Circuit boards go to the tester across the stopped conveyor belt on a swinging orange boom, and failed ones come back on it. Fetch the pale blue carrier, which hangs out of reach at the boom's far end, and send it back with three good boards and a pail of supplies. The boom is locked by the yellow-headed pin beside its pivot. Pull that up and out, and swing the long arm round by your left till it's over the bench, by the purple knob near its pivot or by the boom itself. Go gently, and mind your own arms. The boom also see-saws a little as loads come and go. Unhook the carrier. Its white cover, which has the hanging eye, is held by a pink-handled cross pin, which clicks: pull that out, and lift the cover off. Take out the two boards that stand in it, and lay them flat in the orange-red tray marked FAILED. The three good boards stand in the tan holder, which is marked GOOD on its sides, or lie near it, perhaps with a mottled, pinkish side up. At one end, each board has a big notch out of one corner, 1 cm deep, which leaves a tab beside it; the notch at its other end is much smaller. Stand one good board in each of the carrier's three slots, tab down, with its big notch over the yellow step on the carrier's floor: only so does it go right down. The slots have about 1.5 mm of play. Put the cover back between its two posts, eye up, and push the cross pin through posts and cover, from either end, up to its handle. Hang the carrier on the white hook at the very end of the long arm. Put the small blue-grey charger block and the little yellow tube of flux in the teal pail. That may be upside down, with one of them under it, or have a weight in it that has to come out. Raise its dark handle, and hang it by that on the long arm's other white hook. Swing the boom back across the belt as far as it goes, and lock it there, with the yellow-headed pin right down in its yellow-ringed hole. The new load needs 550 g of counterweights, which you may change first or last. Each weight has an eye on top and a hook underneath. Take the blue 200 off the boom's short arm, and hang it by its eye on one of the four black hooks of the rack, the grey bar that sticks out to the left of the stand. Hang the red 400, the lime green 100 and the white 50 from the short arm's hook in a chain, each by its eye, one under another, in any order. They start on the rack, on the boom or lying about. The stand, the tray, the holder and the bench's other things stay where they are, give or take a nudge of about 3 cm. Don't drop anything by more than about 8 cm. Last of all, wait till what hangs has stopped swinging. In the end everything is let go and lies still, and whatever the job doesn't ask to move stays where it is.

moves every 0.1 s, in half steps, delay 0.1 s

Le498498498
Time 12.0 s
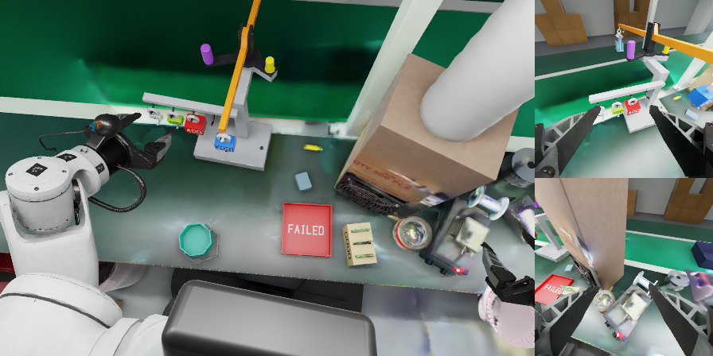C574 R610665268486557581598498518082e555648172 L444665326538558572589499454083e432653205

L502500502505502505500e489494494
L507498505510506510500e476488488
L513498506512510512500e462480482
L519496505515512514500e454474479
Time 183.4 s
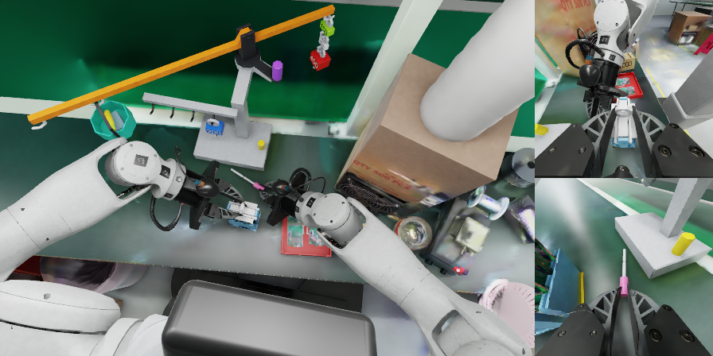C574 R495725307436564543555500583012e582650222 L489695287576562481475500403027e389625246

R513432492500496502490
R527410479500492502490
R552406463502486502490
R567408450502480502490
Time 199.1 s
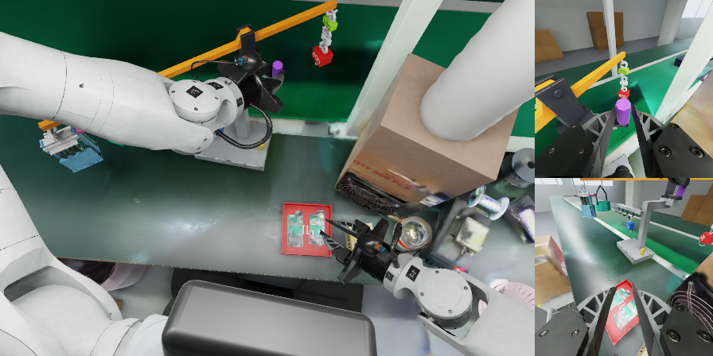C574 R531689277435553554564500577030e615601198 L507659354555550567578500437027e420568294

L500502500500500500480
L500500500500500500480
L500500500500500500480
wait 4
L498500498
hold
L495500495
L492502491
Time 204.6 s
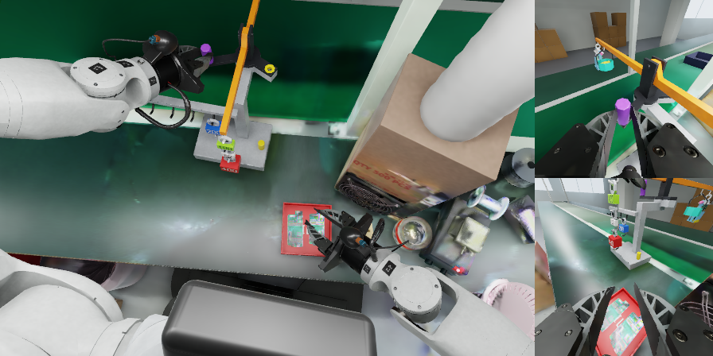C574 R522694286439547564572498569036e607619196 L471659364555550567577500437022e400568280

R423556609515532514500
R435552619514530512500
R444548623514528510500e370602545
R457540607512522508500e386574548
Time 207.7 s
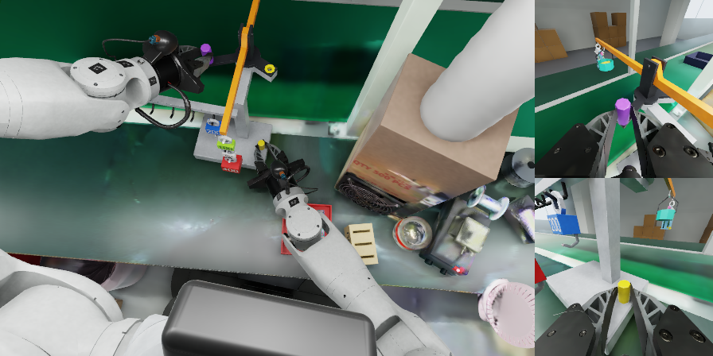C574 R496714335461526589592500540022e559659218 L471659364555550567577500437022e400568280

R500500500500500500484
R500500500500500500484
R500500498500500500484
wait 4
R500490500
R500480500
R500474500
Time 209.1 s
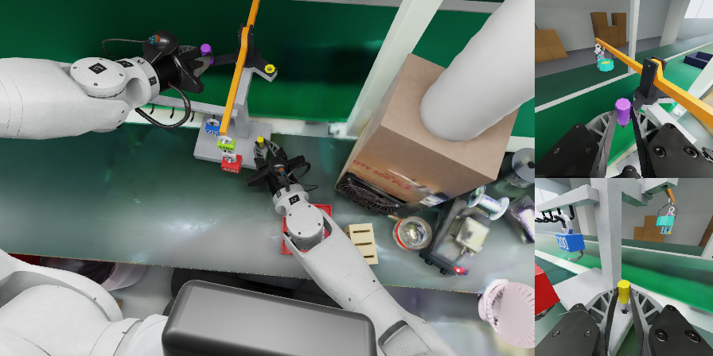C574 R495706335461525589591500540018e562658215 L471659364555550567577500437022e400568280

R508420478498504500490
R509390480502506502490
R510374486502508502490
R508364509502508502490e491502483
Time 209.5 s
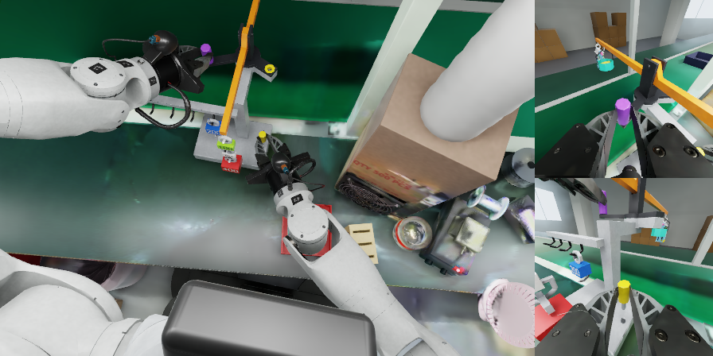C574 R497689332465527590593499537018e566657211 L471659364555550567577500437022e400568280

R505364528500508502490e472508505
R507370554500510502490
R509376574504510501490
R514400591504508501490
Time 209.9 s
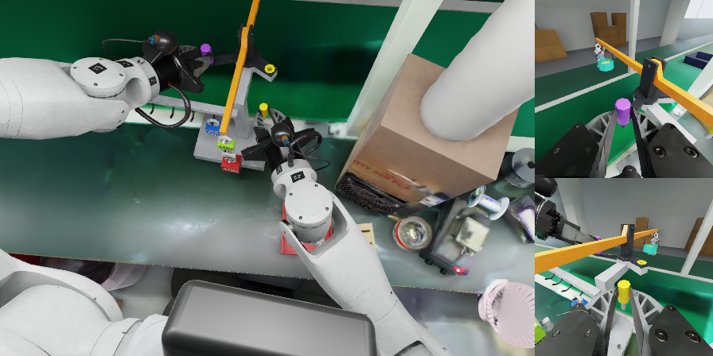C574 R498664338470528591595500531018e563658214 L471659364555550567577500437022e400568280

R517424601502506502490
R518456592
R515472579502504500490
R509504543
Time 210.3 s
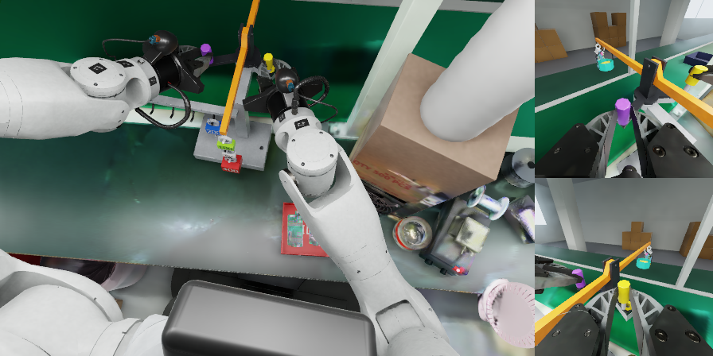C574 R501651357473526593596500528018e557658229 L471659364555550567577500437022e400568280

R503522516
R500522502
R500512500
R500504500
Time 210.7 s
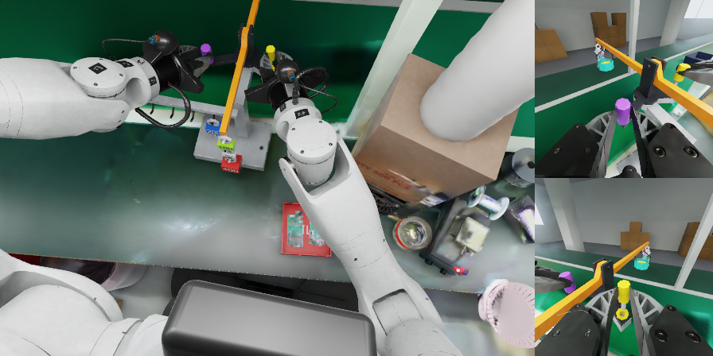C574 R502652360474526593596500527018e556657232 L471659364555550567577500437022e400568280

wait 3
R500508498496500501490
R497514496494500499490
R497518496
R500520498
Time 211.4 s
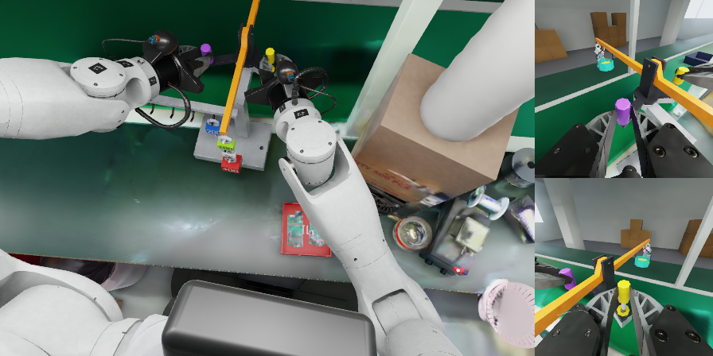C574 R502654360474528593596500527018e556657232 L471659364555550567577500437022e400568280

R500526500
R500528500
R500526498
R500524498
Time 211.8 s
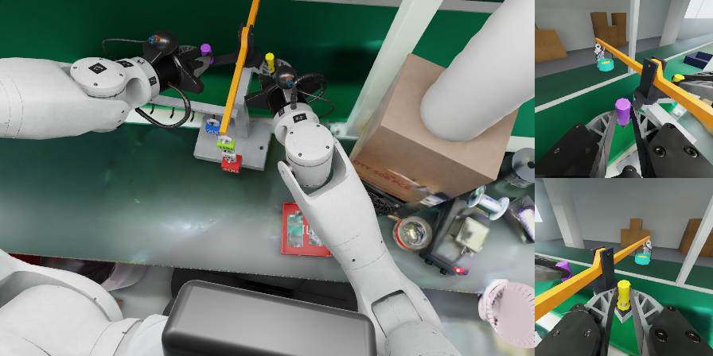C574 R501659360474528593596500527018e556657231 L471659364555550567577500437022e400568280

R500516500
R500508500
hold
hold
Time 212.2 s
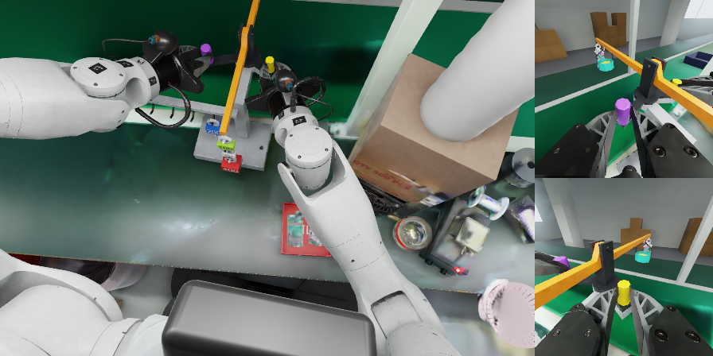C574 R501661360474528593596500527018e556657231 L471659364555550567577500437022e400568280

R500502498500500500520 L498500502500500500516
R500502498500500500520 L498500502500500500516
R500500500500500500515 L498500502500498502513
hold
L504500497
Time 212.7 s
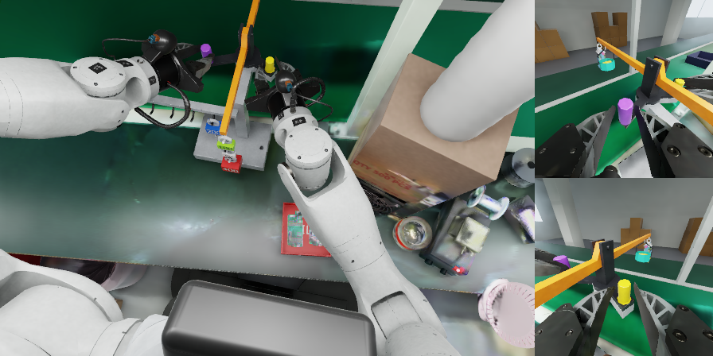C574 R501661360474528592596500527036e556657230 L470660365554550567578500437036e400568280

hold
hold
R506492479 L492492489
R513486455 L482484479
R520480430 L466472465
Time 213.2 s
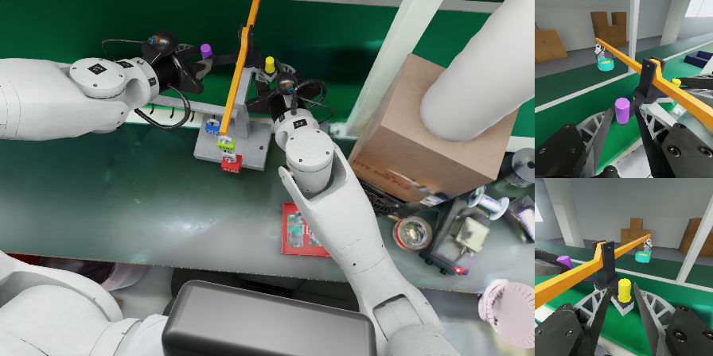C574 R502660357474528592596500527036e557658228 L470659363554550567577500437036e398567278

R524476417 L458460454
R519480432 L460456454
R512486453 L465454463
R506494477 L476464476e474492446
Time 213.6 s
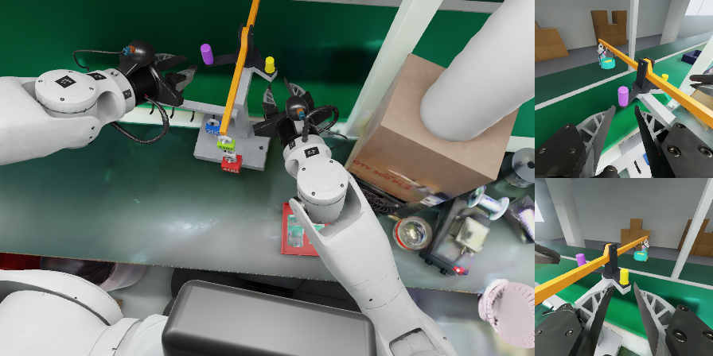C574 R506656343474528592596500527036e562658217 L462653353554551567578500437036e390565266

R503498491 L483472485e486492464
L493484493
L498494498
hold
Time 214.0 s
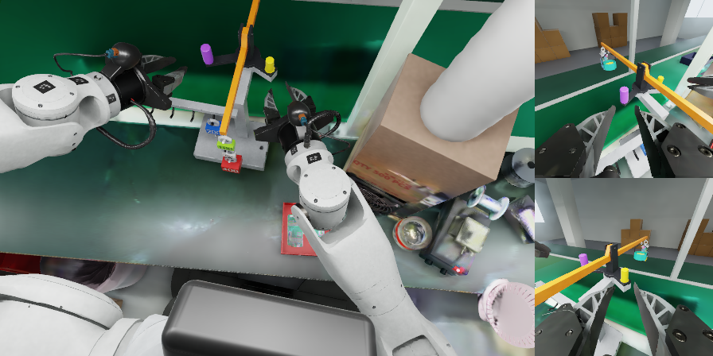C574 R506655341474528592596500527036e563658215 L459649350554551567578500437036e387563259

hold
hold
hold
hold
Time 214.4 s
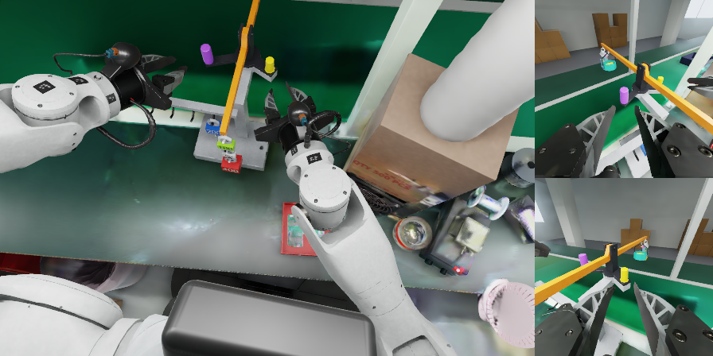C574 R506656341474528592596500527036e563658215 L459649350554550567578500437036e387563259

hold
hold
hold
hold
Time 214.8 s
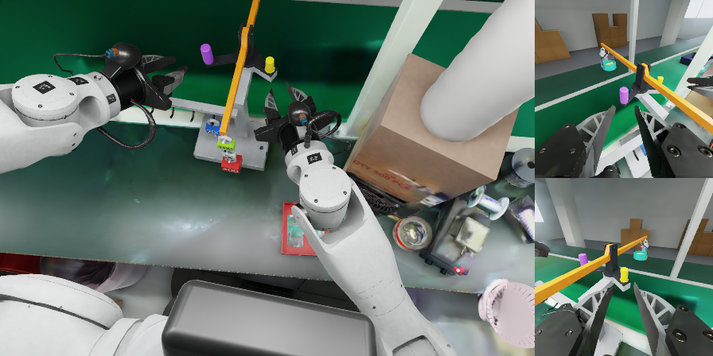C574 R506656341474528592596500527036e563658215 L459649350554550567578500437036e387563259

hold
hold
hold
hold
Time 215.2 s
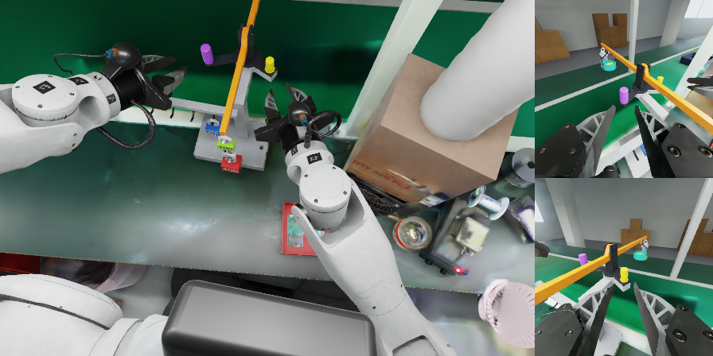C574 R506656341474528592596500527036e563658215 L459649350554550567578500437036e387563259

done
